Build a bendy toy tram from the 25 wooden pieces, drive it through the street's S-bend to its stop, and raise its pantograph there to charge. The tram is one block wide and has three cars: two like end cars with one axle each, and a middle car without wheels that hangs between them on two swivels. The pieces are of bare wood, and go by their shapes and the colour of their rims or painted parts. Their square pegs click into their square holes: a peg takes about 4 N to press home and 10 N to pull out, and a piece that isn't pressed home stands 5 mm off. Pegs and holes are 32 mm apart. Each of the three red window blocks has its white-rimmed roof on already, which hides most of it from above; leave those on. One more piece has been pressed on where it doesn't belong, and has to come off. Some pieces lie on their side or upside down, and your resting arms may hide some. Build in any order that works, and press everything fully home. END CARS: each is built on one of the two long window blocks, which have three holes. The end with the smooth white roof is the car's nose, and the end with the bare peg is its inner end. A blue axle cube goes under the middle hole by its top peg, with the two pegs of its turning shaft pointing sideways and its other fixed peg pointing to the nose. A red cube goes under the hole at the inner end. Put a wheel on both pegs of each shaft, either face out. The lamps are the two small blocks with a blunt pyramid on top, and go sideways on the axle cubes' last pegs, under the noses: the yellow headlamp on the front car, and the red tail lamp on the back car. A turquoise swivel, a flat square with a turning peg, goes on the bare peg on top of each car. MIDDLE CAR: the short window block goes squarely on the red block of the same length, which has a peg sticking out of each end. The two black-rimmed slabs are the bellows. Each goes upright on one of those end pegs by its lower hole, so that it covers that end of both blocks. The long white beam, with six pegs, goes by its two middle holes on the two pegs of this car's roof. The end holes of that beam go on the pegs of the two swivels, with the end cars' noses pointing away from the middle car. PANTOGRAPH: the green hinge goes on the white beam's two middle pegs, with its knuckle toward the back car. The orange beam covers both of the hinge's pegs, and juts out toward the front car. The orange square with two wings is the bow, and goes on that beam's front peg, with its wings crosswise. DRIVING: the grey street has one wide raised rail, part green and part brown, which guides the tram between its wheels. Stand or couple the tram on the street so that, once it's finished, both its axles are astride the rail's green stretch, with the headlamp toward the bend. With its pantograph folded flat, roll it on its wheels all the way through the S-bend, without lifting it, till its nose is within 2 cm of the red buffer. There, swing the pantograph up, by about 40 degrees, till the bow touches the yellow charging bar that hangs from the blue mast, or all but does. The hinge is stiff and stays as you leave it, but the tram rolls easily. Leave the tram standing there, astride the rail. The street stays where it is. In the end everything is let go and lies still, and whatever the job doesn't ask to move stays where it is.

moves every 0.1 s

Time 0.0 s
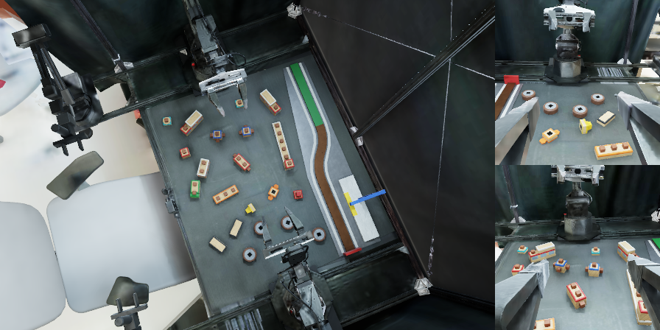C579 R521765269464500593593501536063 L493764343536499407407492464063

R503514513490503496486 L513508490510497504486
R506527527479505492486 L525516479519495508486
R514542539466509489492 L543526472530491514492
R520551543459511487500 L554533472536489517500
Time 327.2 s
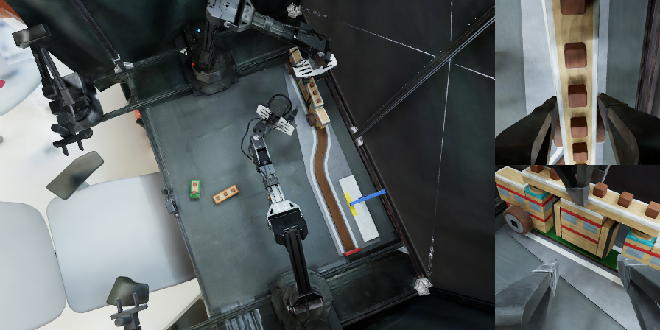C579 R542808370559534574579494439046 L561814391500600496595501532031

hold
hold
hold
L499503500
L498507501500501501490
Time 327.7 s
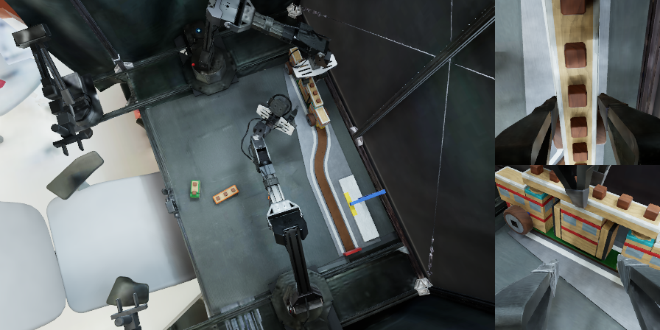C579 R542808370559534574579494439046 L560815391500600496595501532031

L497509502
L497510502
L496511503502501503490
L495513504502501504490
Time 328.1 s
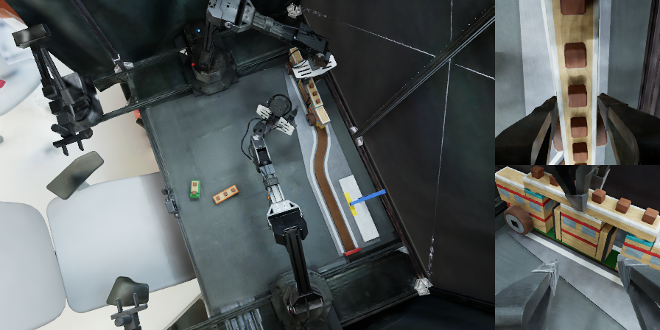C579 R542808370559534574579494439046 L560816391500600496595501532031

L495512504502501504490
L495512504502501503490
L495512504502501503490
L497508503501501502490
L498504501501500501490
L500501500500500500490
L501499499500500500490
L501498498
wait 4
R495483498501498504500 L500500499499500500517
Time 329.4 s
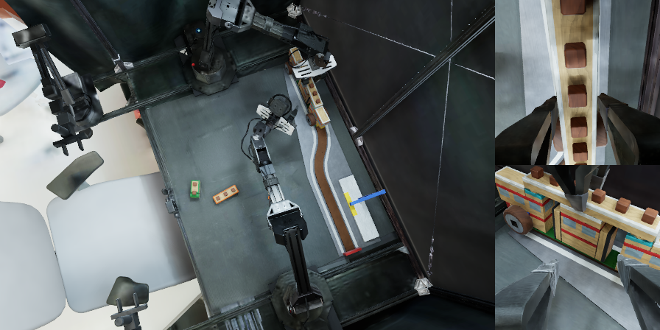C579 R542808370559534574579495439046 L560816391500600496595501531032

R490464496502496509500 L500500499499500500517
R486442490504494514500 L501499499500500499515
R483433485505493517500
R482431481506492518500
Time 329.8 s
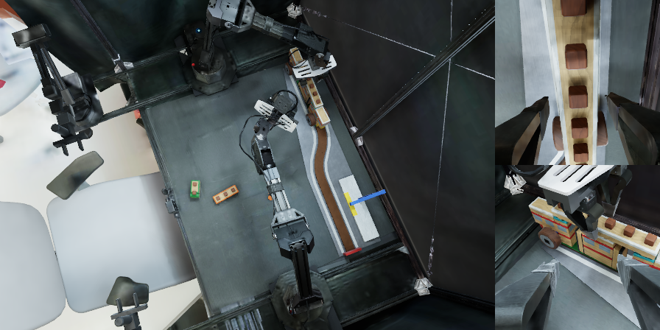C579 R537787367547538580583512445046 L560816391500600496595501531047

R482430478506490518500
R482432475507490517500 L501488501
R483434473508490516500 L501475501
R486437469508490515500 L500467490500506499500
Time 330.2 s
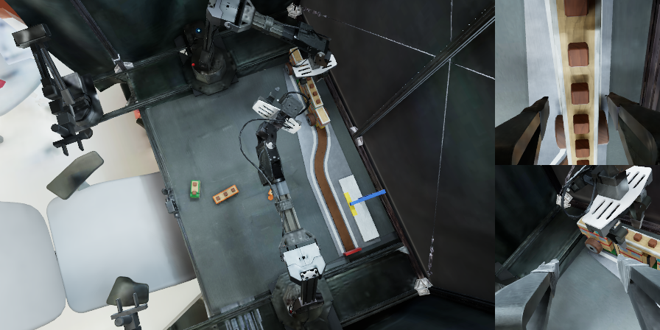C579 R530760359529536588583535458046 L560814391498600496595503531047

R488438467508490515500 L500464479500512498500
R495441463508491515500 L493469454499524497500
R502444460508493515500 L487473436498532496500
R517451456507497516500 L479478424498538496500
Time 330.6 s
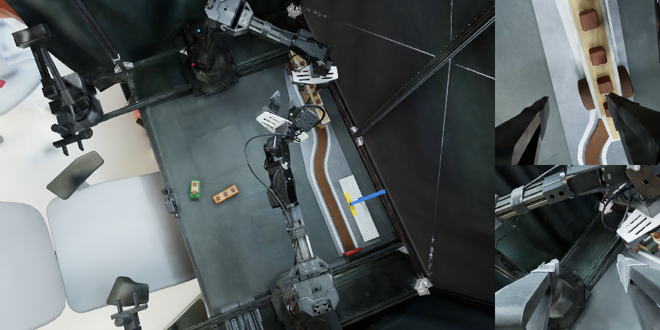C579 R528734345514528595578556472046 L556806376498600496600502502047

R526459453505499516500 L474482421498540496500
R541477452501504516500 L468487423498542496500
R551493453498508516500 L464492425498543497500
R560516458492513514500 L458496428498546498500
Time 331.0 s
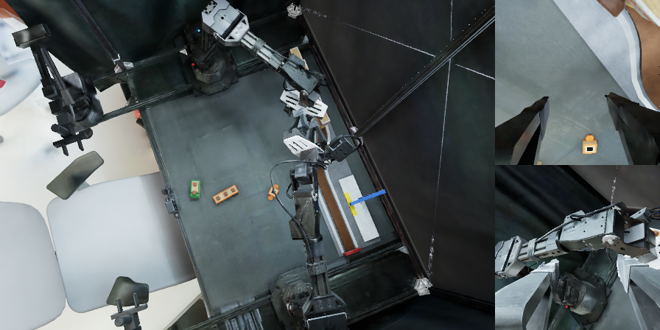C579 R543720326514526596563572471046 L544802349499600495587498451047

R562531462489516513500 L454498430499548498500
R561547467485519512500 L449499433499550498500
R561556469483520512500 L446501436499551498500
R558561468482520511500 L441502441499553499500
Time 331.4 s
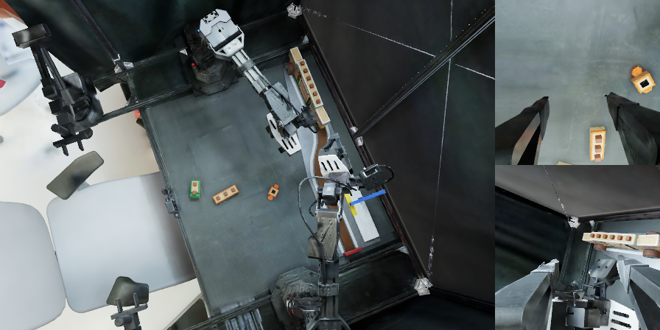C579 R564730310530541586543575450046 L525804327497600497541498409047

R557564468481521511500 L439504444499554499500
R553564463481522511500 L435505448498556499500
R551564460481523512500 L432506452498557498500
R546563454482523512500 L429507457498557499500
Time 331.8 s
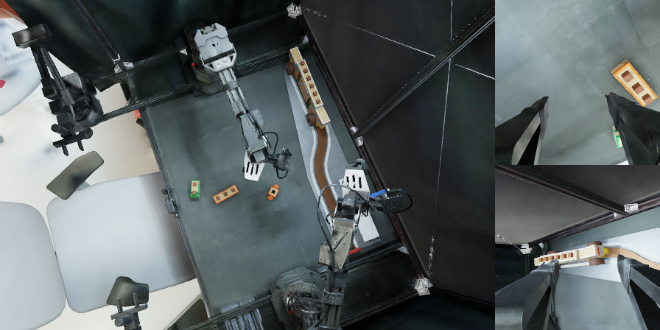C579 R582745295544559567517568429046 L502807311496600500471498404047

R544563451482524513500 L427508460498557499500
R538562446482524513500 L425508466498557499500
R534561442482525514500 L423509469498557499500
R526557443483524514500 L424510475498555500500
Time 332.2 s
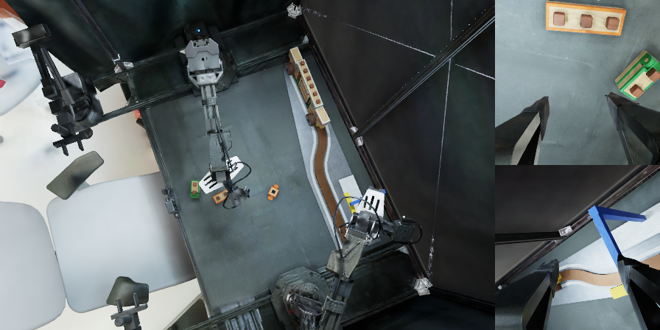C579 R594760274551575542485556419046 L475812301496600503415499448047

R521553445484522513500 L426511479498552500500
R514545455487518511500 L440512485498542499500
R509539463489514509500 L452512488497534499500
R505529480491508507500 L472516490497522498500
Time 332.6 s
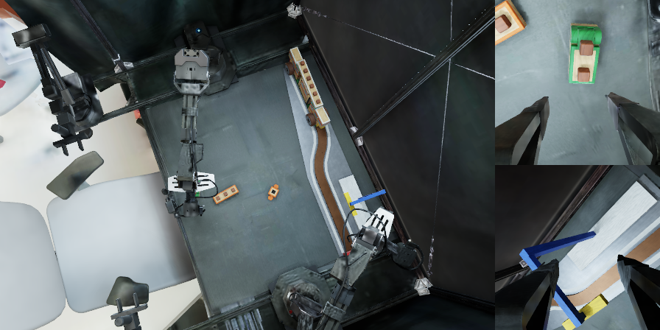C579 R598769259550583524463546419046 L455819298499600505400499497047

R503522492493504505500 L487519491497514497500
R502518499495502503500 L496512494498506498500
R502517501495501503500 L499505498
R502518501495501503500 L499500499
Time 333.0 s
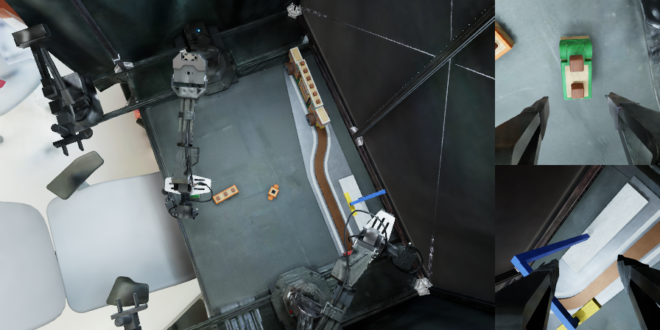C579 R598770257549584522461544419046 L453823296501600503400501504047

R502516502495500502500 L498499499
R501513501496500502500 L498498499
R501508501 L498499499
R501505500 L498498499
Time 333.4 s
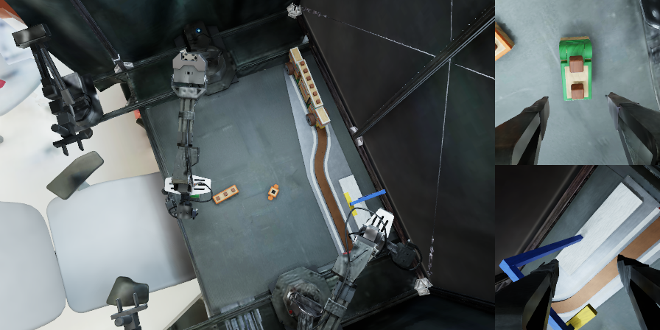C579 R599773257548586519460540418046 L453823296501600503400501505047

L498498499
L500498499
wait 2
L500510499
L500521499
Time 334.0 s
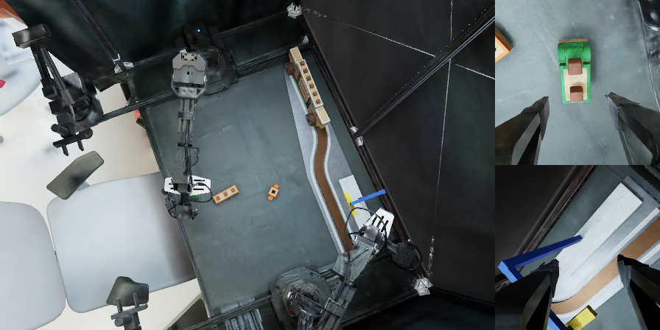C579 R599774257548586519460540418046 L453824295501600502400501505047

L500530499
L500535500
L500531501
L500527501
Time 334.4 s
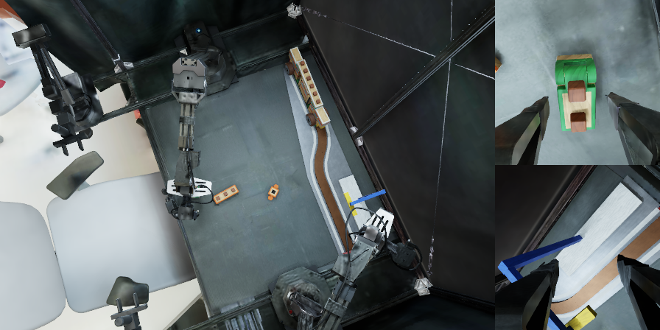C579 R599774257547586519459540418046 L453834295501600502400501505047

L500517501
L500510502
L500504501
L500503501
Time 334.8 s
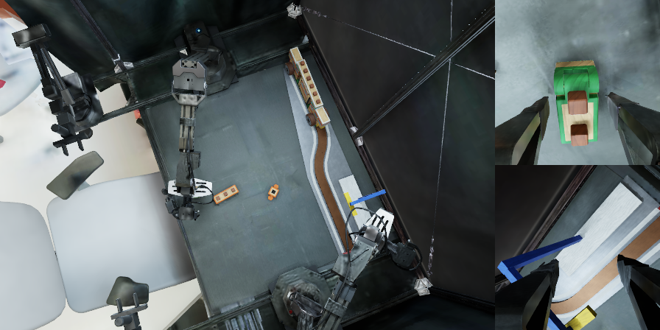C579 R599774257547586519459540418046 L453837295501600502400501505047

L500503501501500500460
L500502501500500500460
L500501501500500500467
L500500500500500501470
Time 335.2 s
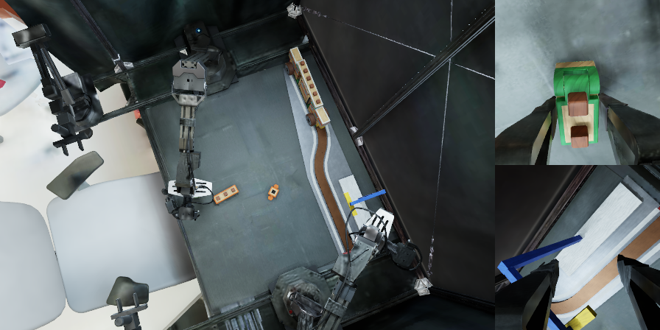C579 R599774257547586519459540418046 L453838295501600502400501505031

L500501500500500501470
L500500500500500500470
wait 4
L500488500
L499475500
L513466499499493500490
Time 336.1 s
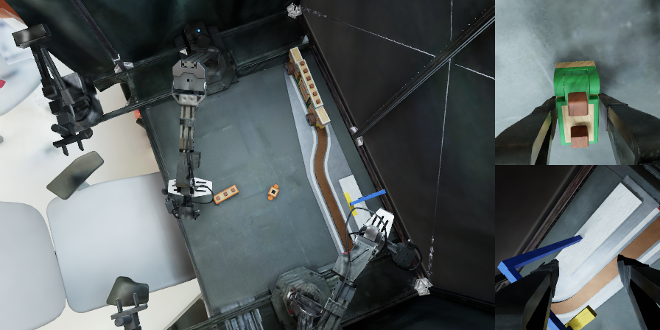C579 R599774257547586519460540418046 L453836297501600505400501505031

L524459496497485500490
L549458499496471500490
L569459502496460500490
L580463508496454500490
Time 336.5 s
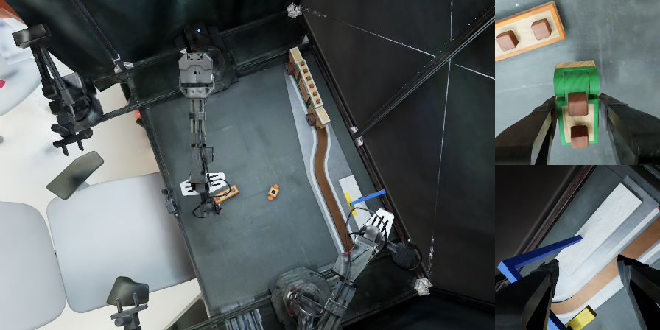C579 R599774257547586519460540418046 L468826298500600505405501470031

L582467514497452500490
L579470522497451500490
L576472527498451501490
L575474533498451501490
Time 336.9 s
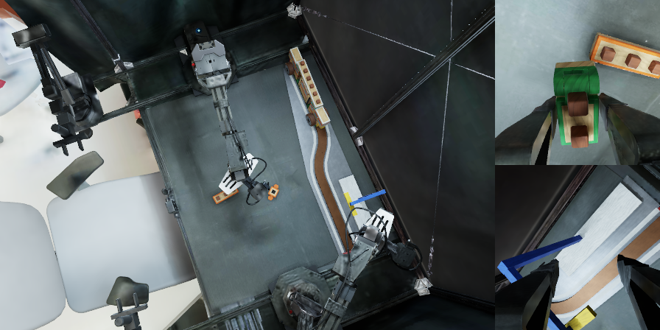C579 R599774257547586519460540418046 L495818305497600502439500421031

L573474538499450500490
L570475543499450500490
L567475547499450500490
L564476552499449500490
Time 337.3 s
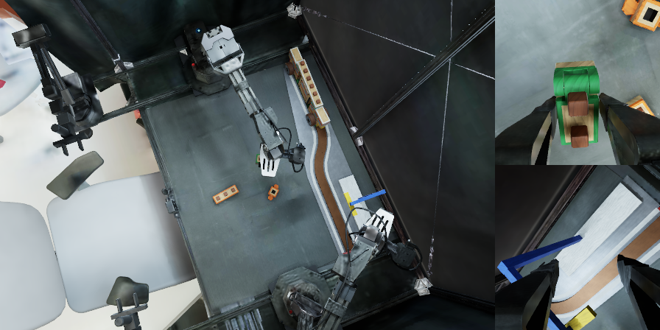C579 R599774257547586519460540418046 L520812319496600500497500400031

L561477556499448500490
L556478560499448500490
L552477563499448500490
L546478567499448501490
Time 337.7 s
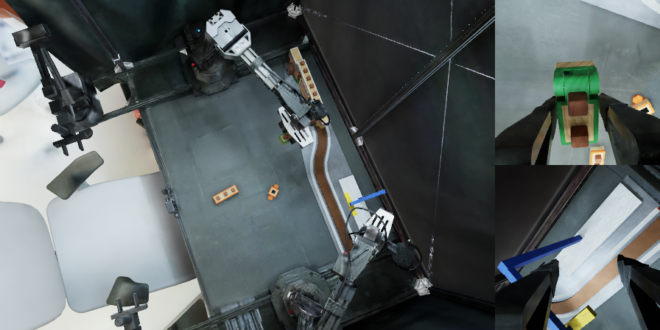C579 R599774257547586519460540418046 L540806339496600497558500418031

L543480570499447501490
L537480574499446501490
L533480576499446501490
L525483575500448501490
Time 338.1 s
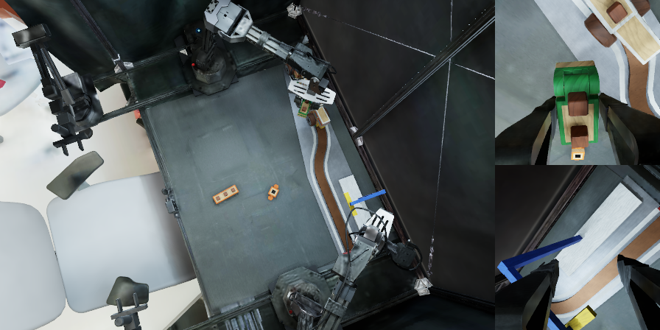C579 R599774257547586519460540418046 L553800364498600494596500472031

L520486573500450501490
L514494561501459501490
L510500550502468501490
L507511534503479501490
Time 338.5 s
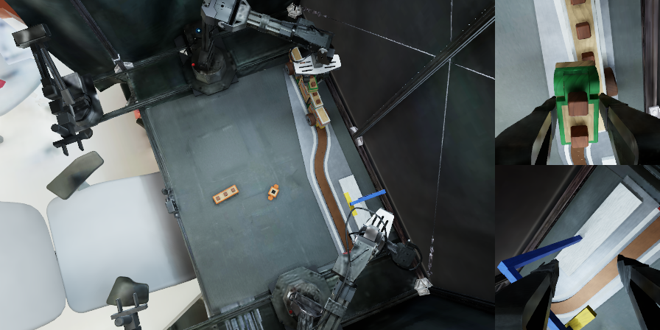C579 R599774257547586519460540418046 L559799385500600494598502519031

L506517523504487501490
L503513513503494501490
L501508508502497501490
L501505505
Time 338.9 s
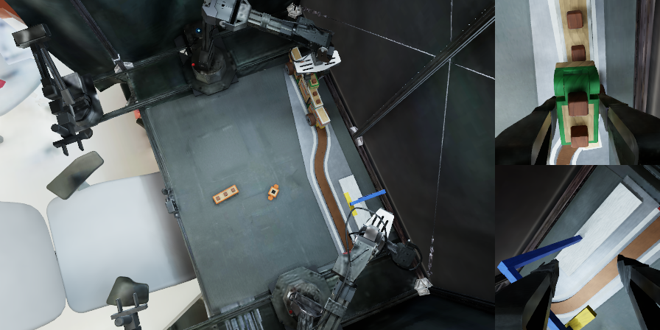C579 R599774257547586519460540418046 L560802388500600496597501526031

L501503505
L500503504
L500503504
L500503503
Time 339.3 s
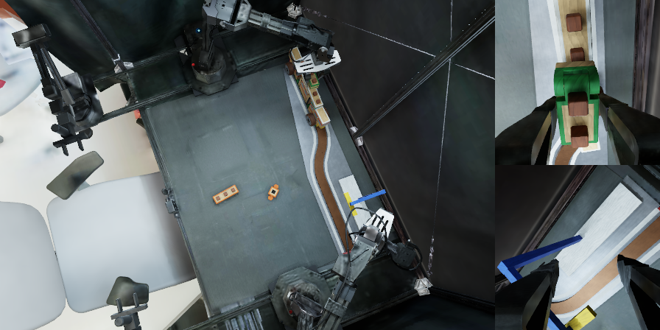C579 R599774257547586519460540418046 L560803389500600497596501527031

L500501502
hold
hold
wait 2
L501503502500498500490
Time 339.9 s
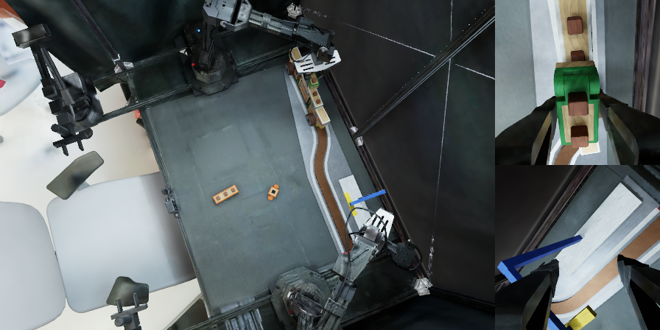C579 R599774257547586519460540418046 L560803389499600497596501528031

L501506505500497500490
L502508505500497500490
L501509505501497500490
L501506502
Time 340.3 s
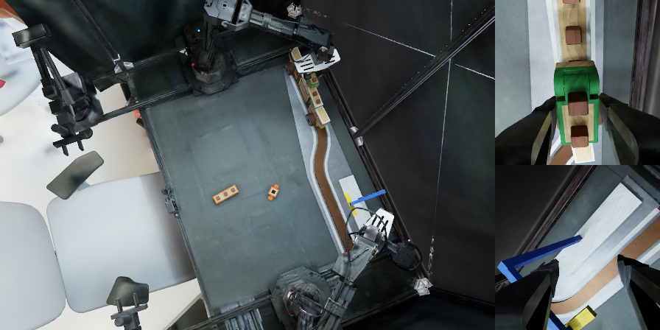C579 R599774257547586519460540418046 L560805391499600498595501531031

L500503501
L500504499
L500505499
L500505499
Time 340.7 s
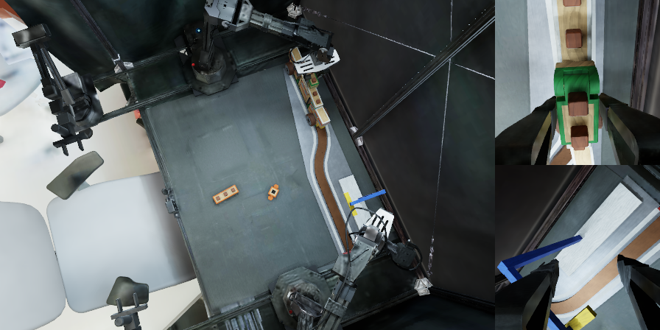C579 R599774257547586519460540418046 L560807391499600498595501532031

L500504499
L500503499
L500503499
L500502499
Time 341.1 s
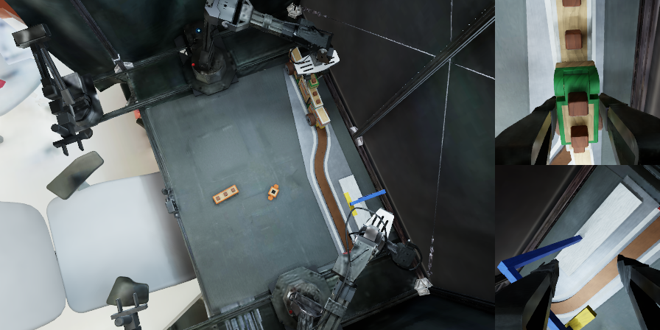C579 R599774257547586519460540418046 L560808391499600498595501532031

L500502499
L500502499
L500502499
L500502499
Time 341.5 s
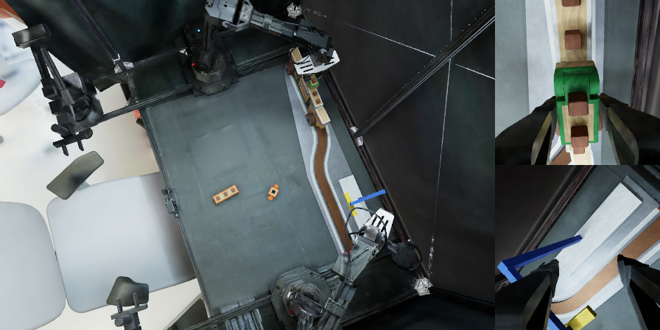C579 R599774257547586519460540418046 L561808391499600498595501532031

L500503499
L499504500
L499506500
L498508500500501501490
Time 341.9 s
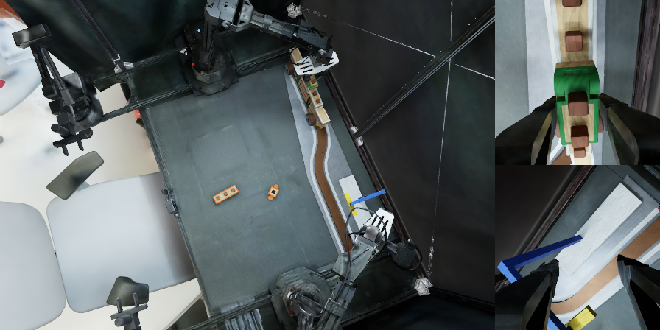C579 R599774257547586519460540418046 L560809391500600498595501532031

L498510501501501502490
L498510501
L497513503501500503490
L495515503502501504490
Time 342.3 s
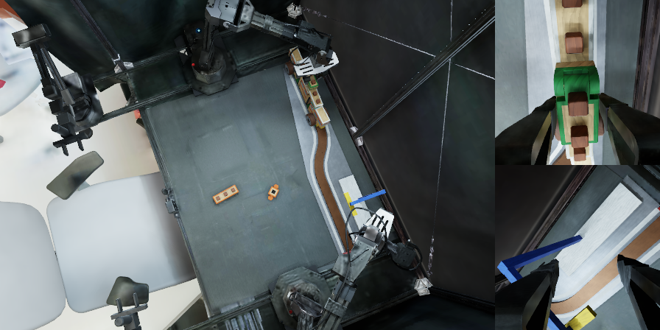C579 R599774257547586519460540418046 L560811391499600498595501532031

L496513503502501503490
L496511503501501503490
L496511502501501503490
L497506502501500502490
L499503500500500501490
L500500500500500500490
L501498499499500499490
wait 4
L500500500500501500517
L500500500500501500517
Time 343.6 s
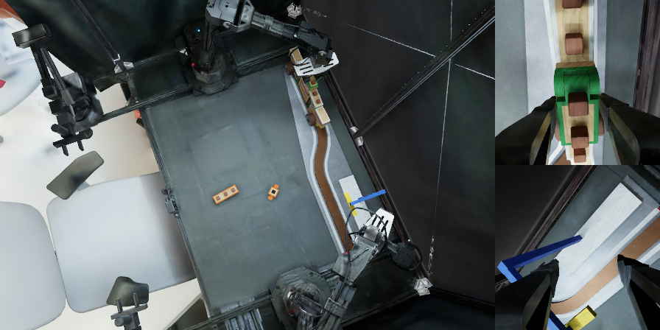C579 R599774257547586519460540418046 L561811391499600498595501532038

L500500500500500500515
hold
hold
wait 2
L501486500
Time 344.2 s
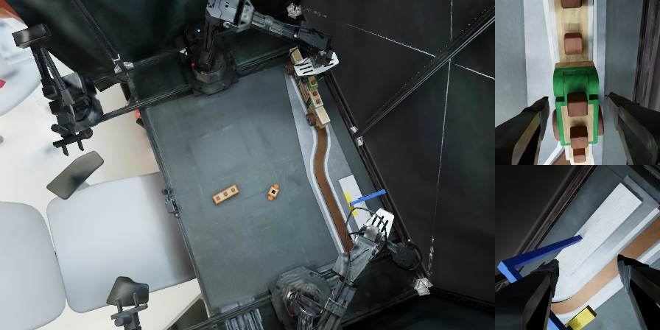C579 R599774257547586519460540418046 L560811391499600498595502532047

L502472499
L503464498
L503463496
L502471480499506498500
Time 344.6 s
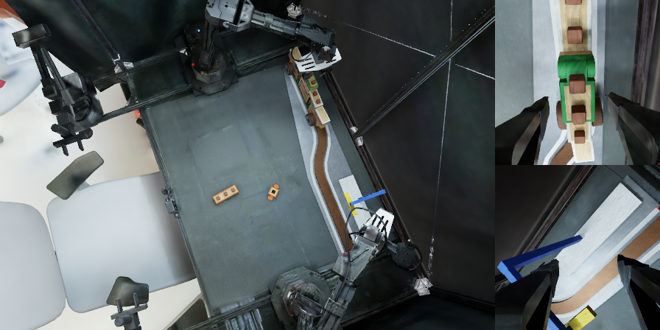C579 R599774257547586519460540418046 L560803391497600499595504532047

L501478465498512497500
L495489441498520497500
L491498425498525498500
L484504416498528499500
